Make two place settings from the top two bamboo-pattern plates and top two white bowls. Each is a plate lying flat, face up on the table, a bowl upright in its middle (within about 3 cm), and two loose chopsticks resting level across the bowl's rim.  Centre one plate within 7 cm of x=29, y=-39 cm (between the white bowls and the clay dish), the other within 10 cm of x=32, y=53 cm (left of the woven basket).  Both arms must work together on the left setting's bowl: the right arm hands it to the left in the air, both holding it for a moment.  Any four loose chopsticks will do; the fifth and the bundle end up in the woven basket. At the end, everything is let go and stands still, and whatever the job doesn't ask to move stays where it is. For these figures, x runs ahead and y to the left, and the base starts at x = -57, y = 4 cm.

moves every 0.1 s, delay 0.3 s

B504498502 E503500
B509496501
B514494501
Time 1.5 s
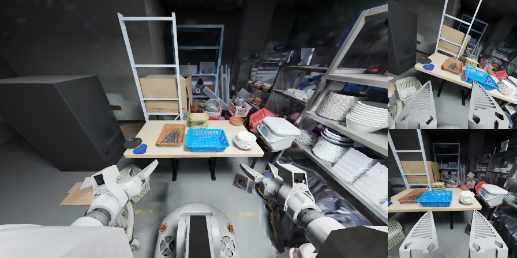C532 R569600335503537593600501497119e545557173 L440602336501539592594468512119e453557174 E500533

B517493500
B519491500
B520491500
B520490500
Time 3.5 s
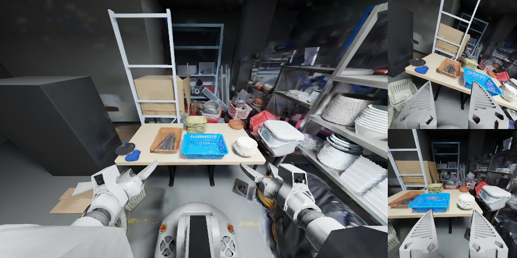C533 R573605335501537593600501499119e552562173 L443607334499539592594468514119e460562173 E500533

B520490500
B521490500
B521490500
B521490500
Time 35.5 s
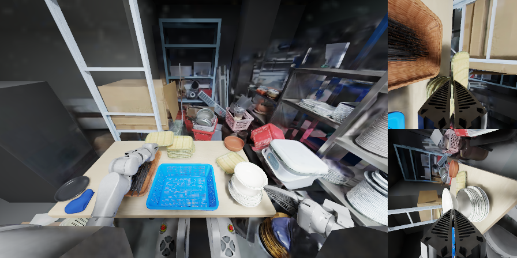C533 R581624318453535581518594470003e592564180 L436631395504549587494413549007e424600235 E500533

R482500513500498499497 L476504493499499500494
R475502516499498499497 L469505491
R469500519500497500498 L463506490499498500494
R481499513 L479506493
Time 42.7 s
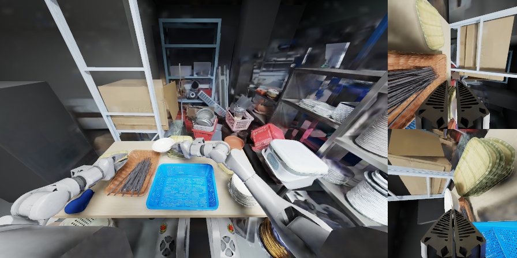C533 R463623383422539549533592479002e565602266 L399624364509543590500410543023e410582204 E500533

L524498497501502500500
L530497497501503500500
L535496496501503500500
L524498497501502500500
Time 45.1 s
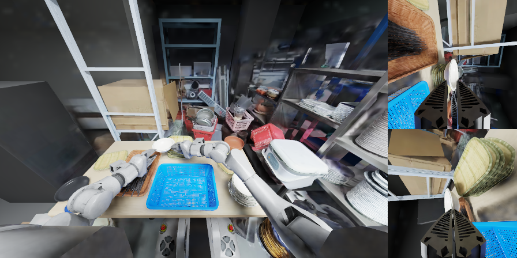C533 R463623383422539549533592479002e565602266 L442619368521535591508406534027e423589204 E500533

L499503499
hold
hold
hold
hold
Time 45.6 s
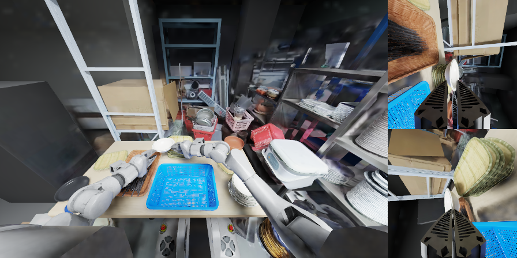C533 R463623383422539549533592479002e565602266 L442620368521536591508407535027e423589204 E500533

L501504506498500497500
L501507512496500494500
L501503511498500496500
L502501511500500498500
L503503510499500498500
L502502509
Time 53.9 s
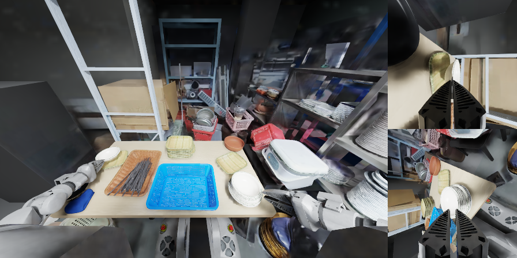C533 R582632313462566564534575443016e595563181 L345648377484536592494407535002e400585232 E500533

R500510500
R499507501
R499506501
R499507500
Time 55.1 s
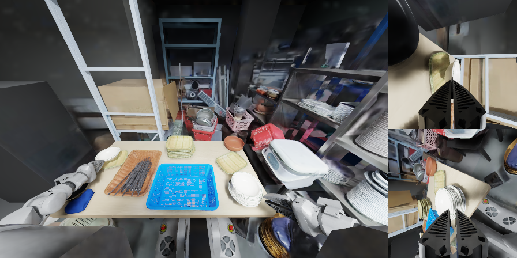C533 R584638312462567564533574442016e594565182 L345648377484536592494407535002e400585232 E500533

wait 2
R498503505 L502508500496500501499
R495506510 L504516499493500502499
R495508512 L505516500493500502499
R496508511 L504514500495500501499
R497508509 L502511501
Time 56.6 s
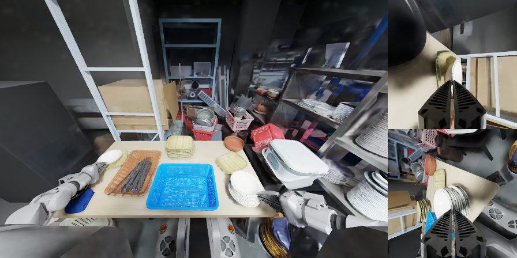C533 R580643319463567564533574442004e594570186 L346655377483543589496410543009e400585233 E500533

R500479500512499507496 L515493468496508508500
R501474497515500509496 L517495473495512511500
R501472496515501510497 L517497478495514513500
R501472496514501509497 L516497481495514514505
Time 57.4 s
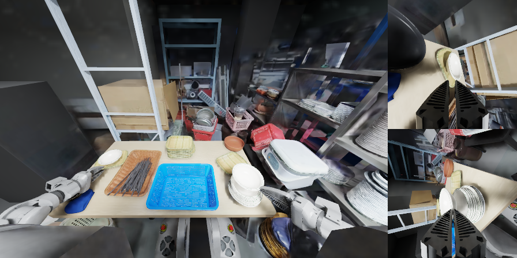C533 R579630320455543578522590463003e587572183 L354649362492546588522415547017e398577217 E500533

L516497483495514513500
L517498483495514513500
L517498483495514513500
L517498484495514513506
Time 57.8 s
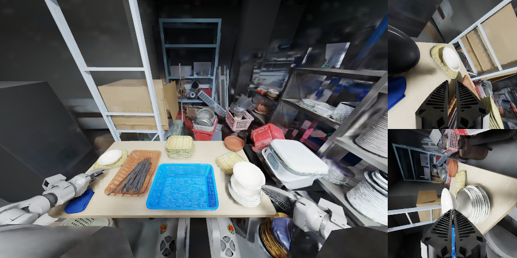C533 R580626319453535581518594470003e585573183 L361647355500551586550426544021e393568212 E500533

L516498484495515514506
L517497483495515514505
L517498483495514513500
L518498483495514513500
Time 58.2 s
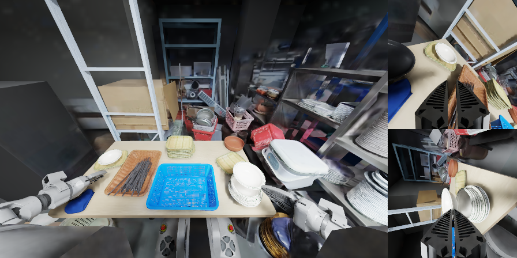C533 R580626319453535581518594470003e585573183 L366645350506556583569438537024e390561209 E500533

L517498483495514513500
L517498482495514513500
L517499482495514513500
L518499483495514513506
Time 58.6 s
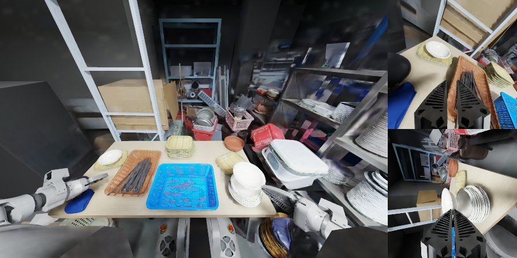C533 R580626319453535581518594470003e585573183 L373643344511563577588458523027e387551206 E500533

L518498483495514513505
L518499483495515513505
L518500483495515513500
L518504486495514512500
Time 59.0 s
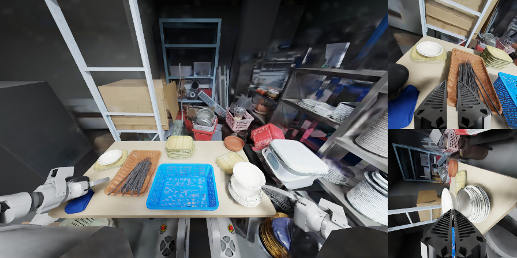C533 R580626319453535581518594470003e585573183 L379641338512570571597477507031e386542204 E500533

L518507489496513512500
L512505494497508507500
L506505501499503503500
L502507505
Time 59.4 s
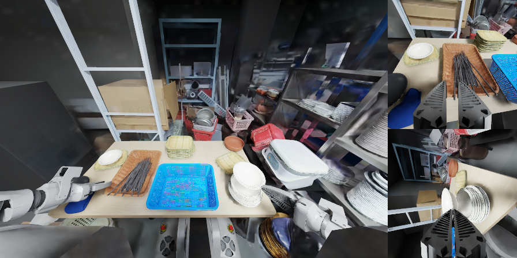C533 R580626319453535581518594470003e585573183 L384641333512575565599493490034e385535204 E500533

L502508506
L500505506
L500504505
L500504504
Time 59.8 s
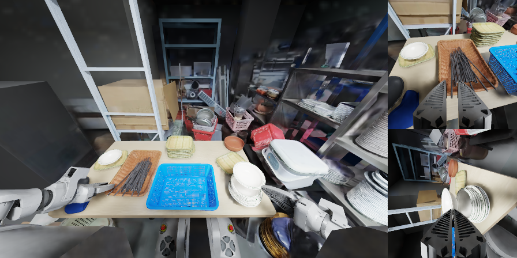C533 R580626319453535581518594470003e585573183 L388644332511578562598499483034e383534206 E500533

L501504504500501501500
L501504505
L500504504
L500502503
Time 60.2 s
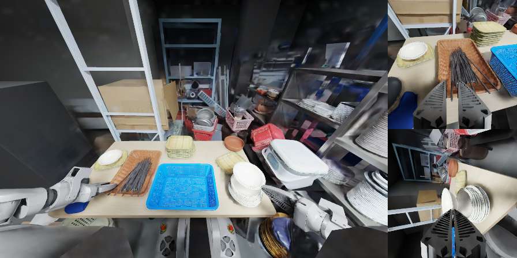C533 R580626319453535581518594470003e585573183 L388646334511578562598499483034e383535208 E500533

hold
hold
hold
hold
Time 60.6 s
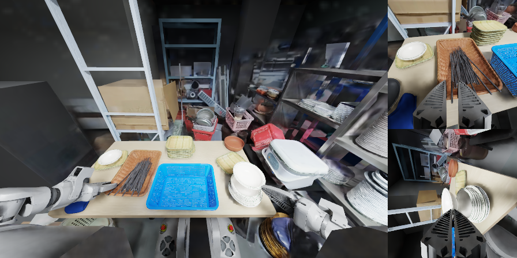C533 R580626319453535581518594470003e586573184 L388647335511578561598500482034e382536210 E500533

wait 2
R501500515500498500497 L500507505500500500489
R502500530500497500497 L501513509500500500489
R500502534499496499497 L501512512501500500495
R502502535499497499497 L501509512501499500495
R502502537499497499497 L500509512500499500494
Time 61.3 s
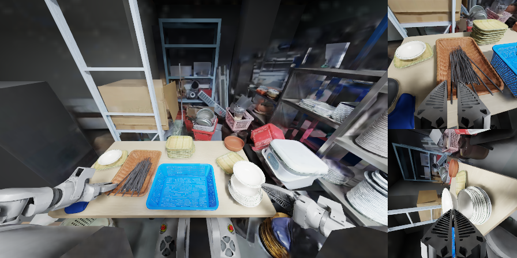C533 R580625321452535581517594470003e587574185 L388649335511578561598500482028e382536211 E500533

R502501539500496499497 L501509512
R502500527500497499497 L500505509
R502501527500497498497 L501504507
R501503532499497499497 L501506507
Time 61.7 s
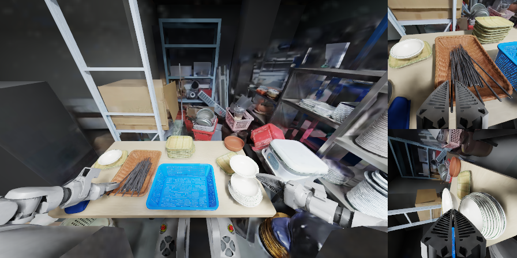C533 R580626334448536578519593469003e597579196 L389654339511578561598500483016e381539216 E500533

R503501539499497499497 L501507508
R504500528 L501504507
R504500528500498498498 L501501504501500500485
R502504533499497499498 L500499502501500500485
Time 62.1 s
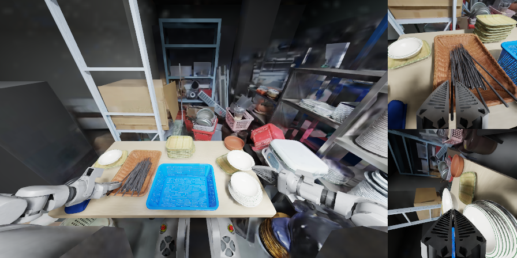C533 R581626348444537574521593470002e605582210 L389658342511578561598500482016e380541220 E500533

R503502539499496499498
R503500527500497499498
R503505526500497499498 L499493497
R500514529499497499498 L499485495
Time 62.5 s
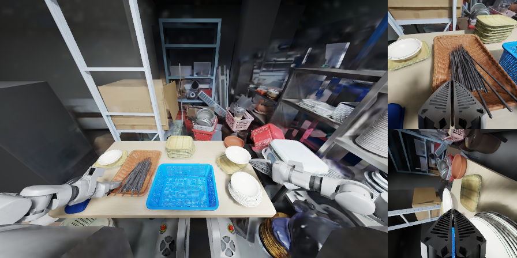C533 R581627358442538572523592470002e611583221 L390658344511578562598500482005e380542221 E500533

R504512531500497498498 L501486493501500499496
R504515522 L502486494505500498496
R502522512 L501483497509500498496
R500523506 L501483498509500498496
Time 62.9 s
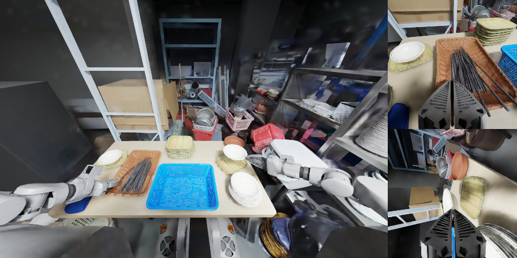C533 R582632370439539569525592469002e614584237 L389654344511577563598501483005e380541218 E500533

R499515504 L500489498506500499496
R499513502 L500491500505500499496
R499514499 L501491500504500499496
R499515498 L501493499504500499496
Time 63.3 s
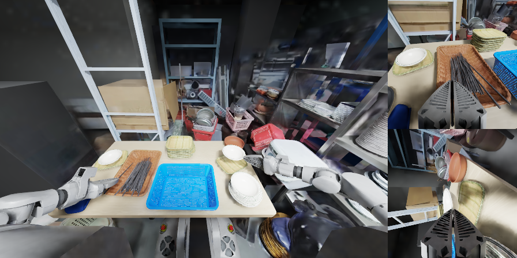C533 R583639375439539568526592470002e612586245 L389648343512570570598500483005e383541211 E500533

R498513499 L501494499503500499496
R498511499 L501496499502500499496
R498509499 L501496499502500500496
R498509498 L501496500502500500496
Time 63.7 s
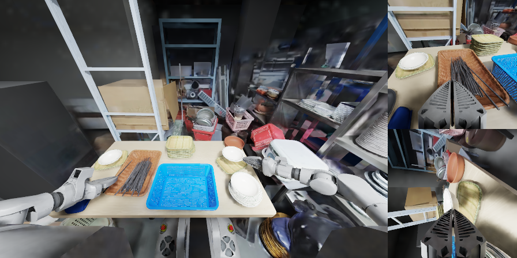C533 R583642376439539569526592471002e611587247 L389645343513566574598500483005e384541208 E500533

R498510498 L502497500502500499496
R498510498 L501497499502501499496
R499508499 L500497499
R499506499
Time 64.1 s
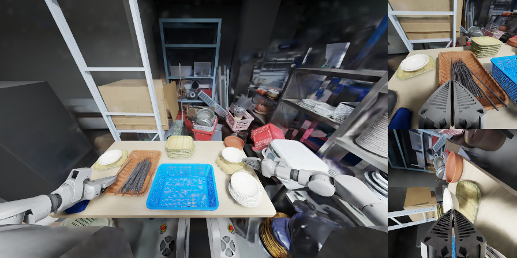C533 R583645376439539569525592471002e611587248 L389643343513563576599500483005e385542206 E500533

R498505498
R498505498
R498505498
R499503499
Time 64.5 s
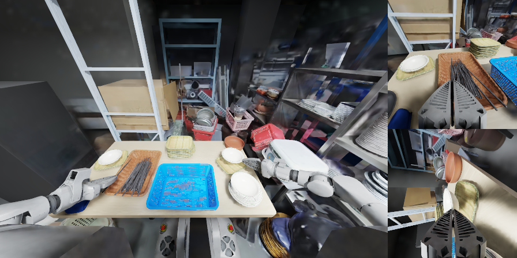C533 R583646376439539569525592471002e610588248 L389643343514562577598500482005e385542205 E500533

hold
hold
hold
hold
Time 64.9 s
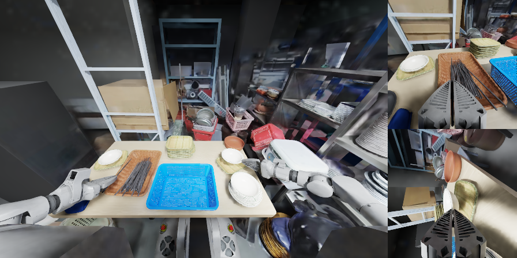C533 R583647375438539568526592470002e610588248 L389643342514562577598500482005e385542205 E500533

R501507500501499501498 L490500511501497500496
R502514500502499502498 L479500521501495500496
R503511502 L478500523500495500496
R503507503501500502498 L477500524500495500496
R501508502 L476500525500494500496
R502508502501500502498 L474499526500494500496
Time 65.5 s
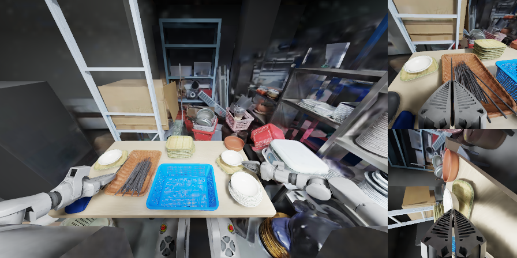C533 R583652375437538568525593472002e609588251 L384642347511561578599500486005e384543208 E500533

R501505502 L475499527500494500496
R501504502 L473500527500494500496
R500505501 L474498527500494500496
R501504500 L473498528500494500496
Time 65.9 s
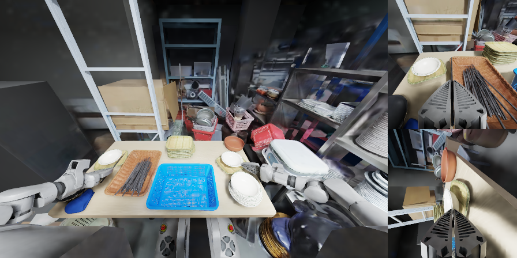C533 R584655375436536568523593473002e608589255 L376642355506561579600500493005e382546215 E500533

R501503500 L474498528500494500496
R501502500 L473497527501494500496
R501502500500500499514 L473496528501494501496
R501502500500500499514 L472496529500494501496
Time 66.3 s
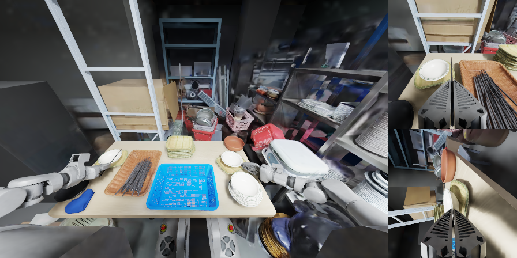C533 R583656376436535569522594473002e607589256 L366643365499562579600500501005e380548224 E500533

R501502500500501499511 L473494529501494500496
R505499494 L472494529501494500496
R511494489 L471495530501494500496
R513494487 L471493530501494500496
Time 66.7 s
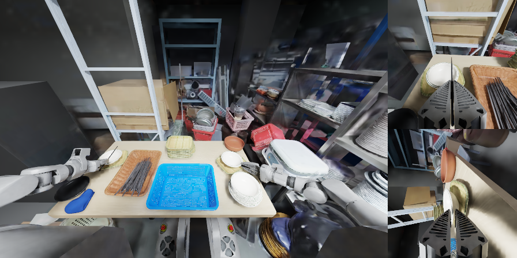C533 R584657376436535569523594473014e608589256 L354644376492562578599500510005e379550236 E500533

R514491484 L475501528502494500496
R516490480 L479511524502495500496
R518490478 L487515516502497500496
R517490477 L494514511
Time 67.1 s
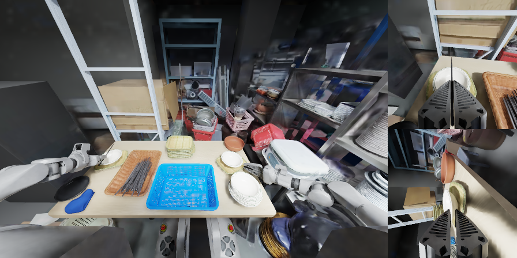C533 R588655372437535569523594473014e610588252 L344646386486563577598500518005e380552247 E500533

R517490478 L499514504
R516491478 L500510502
R509495486 L499505501
R502498494e506493497 L499502501
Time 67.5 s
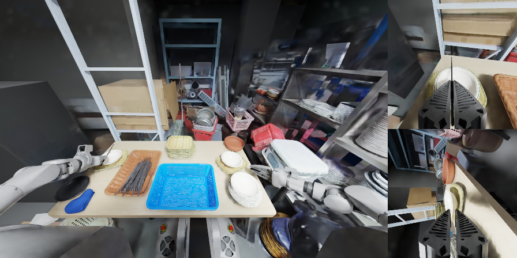C533 R595651365437535570523594474014e614584247 L340653390483562577598500521005e382557255 E500533

R499498499e504495500 L499500501500500500514
L500501500500500500511
L500501499499500500509
hold
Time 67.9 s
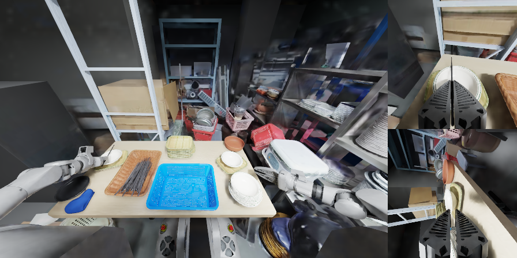C533 R598649360437535569523594473014e616582244 L340655391483561577598500521006e383559256 E500533

hold
hold
L500488500
L500475500
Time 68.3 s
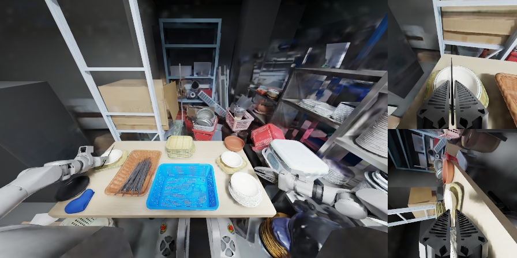C533 R598649360437535569523594473014e617581243 L340655391483561577598500521014e382558256 E500533

L505470493499501500500
L511474485498502500500
L520490475497504501505
L525503469495505501505
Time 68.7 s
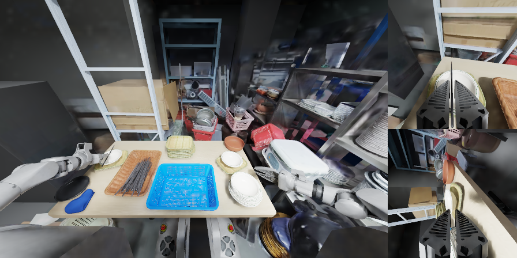C533 R598649360437535569523594473014e617581243 L339649392483561577598500522014e382556255 E500533

L528510465494505500500
L518509476496503499500e500499481
L518510475496503499500e501501480
L522503474497503500500
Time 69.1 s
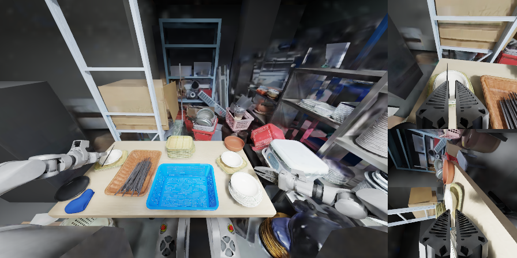C533 R598649360437535569523594473014e617581243 L347639384486562577599501517018e379549244 E500533

L527506469496504500500
L517509476496503499500
L516507477497503500507
L521502475497504500507
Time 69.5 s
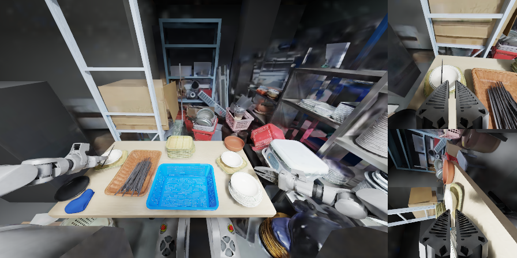C533 R598649360437535569523594473014e617581243 L355640375490565575599501512018e379547235 E500533

Re504496501 L526504469496504500500
Re504496501 L516505478497502500500
R502499500 L516505478497502500500
L520501475497504500500
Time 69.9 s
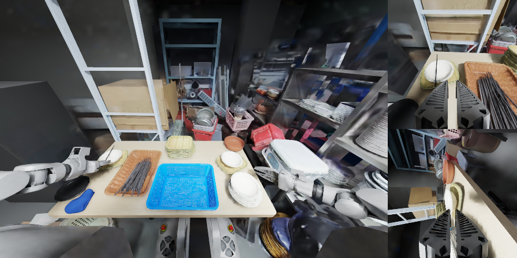C533 R598649360437535569523594473014e617581243 L363640367494568573600501507024e379546227 E500533

L525502469496504500500
L516504478497502499500
L516503479497503499506
L520500475497504500506
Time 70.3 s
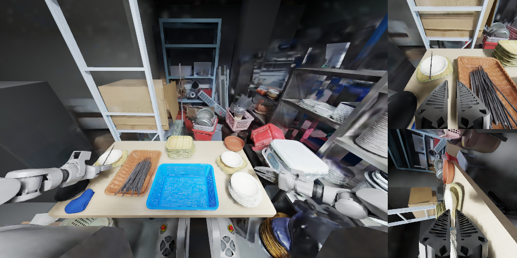C533 R598649360437535569523594473014e618580243 L370640359496570572600501504024e380544221 E500533

L525502470496504500500
L516503479497502500500
L515502480498502500505
L519500476498504500505
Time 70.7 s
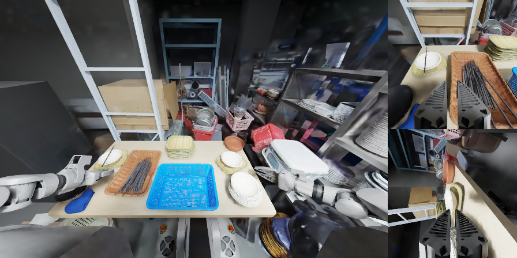C533 R598649360437535569523594473014e618580243 L379640349501573569600501498029e382542213 E500533

L524501470497504500500
L515502479497502500500
L514505484497502500500
L516505485498503500500
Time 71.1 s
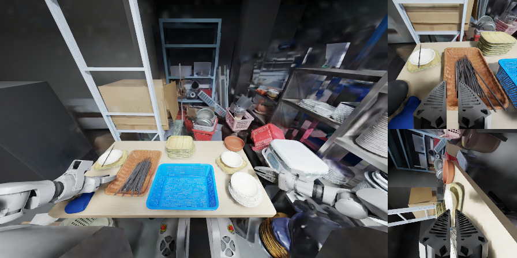C533 R598649360437535569523594473014e618580243 L385640342503574567600501494033e384540208 E500533

L517506485498503500500
L514506488498502500500
L508507497
L502509502
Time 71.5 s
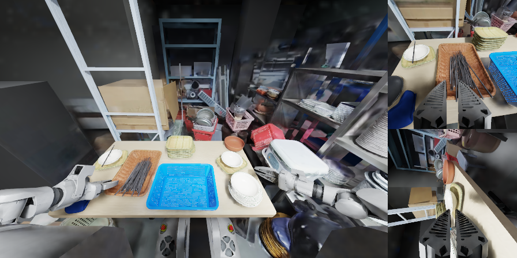C533 R598649360437535569523594473014e618580243 L393642334506577564599500490033e385538204 E500533

L499507506
L499504507
L499503506
L499503505
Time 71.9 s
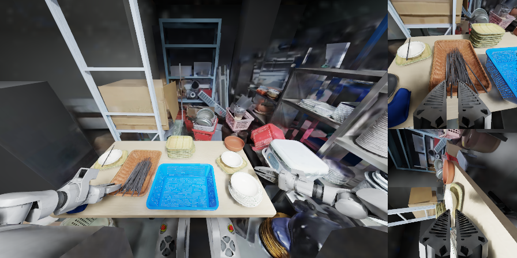C533 R598649360437535569523594473014e618580243 L397645332507578563599500489033e385538204 E500533

L499504505
L499504505
L499503505
L499501503
